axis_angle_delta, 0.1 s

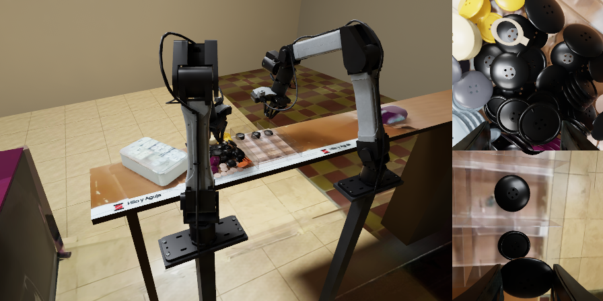R 401 -141 100, 16 23 -96, 98 5 17, 35. L 345 110 77, 9 -23 -97, -82 -57 6, 49. Camera -449 403 578, 77 -33 -55, -39 -92 0

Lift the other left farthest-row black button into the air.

right position: 0.6 -0.5 -1.5; rotation: -0.86 0.29 -0.43 6.1; gripper: 2.8
left position: 0.5 0.5 -1.4; rotation: 0.94 0.14 -0.30 7.2; gripper: 5.0
